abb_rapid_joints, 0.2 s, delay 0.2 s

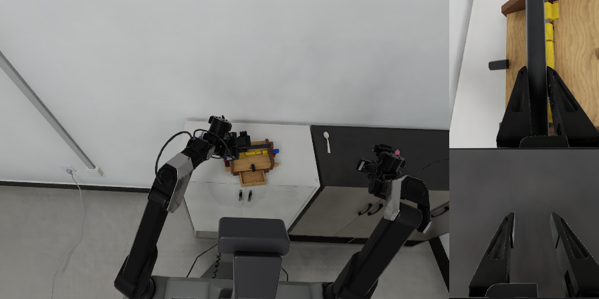R joints -24 119 -56 -33 6 -3, 468 -514 60, 81 -24 -54, -29 -96 -1, 35. L joints -29 134 -115 20 -24 53, 475 -10 117, 38 -69 -61, -90 -14 -41, 17. Camera -84 50 927, 56 2 -83, 3 -100 0
T_ROB_R: MoveAbsJ [-23.8,118.5,-56.2,-32.8,6.3,-2.8], vmax, fine, tool0;
T_ROB_R: g_MoveTo 35.5;
T_ROB_L: MoveAbsJ [-29.4,134.4,-115.0,20.1,-24.0,53.0], vmax, fine, tool0;
T_ROB_L: g_MoveTo 16.7;

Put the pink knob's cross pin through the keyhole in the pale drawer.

T_ROB_R: MoveAbsJ [-29.4,124.9,-67.9,-26.9,8.7,-4.2], vmax, fine, tool0;
T_ROB_R: g_MoveTo 36.4;
T_ROB_L: MoveAbsJ [-29.4,135.1,-115.5,21.6,-23.9,52.9], vmax, fine, tool0;
T_ROB_L: g_MoveTo 0.0;
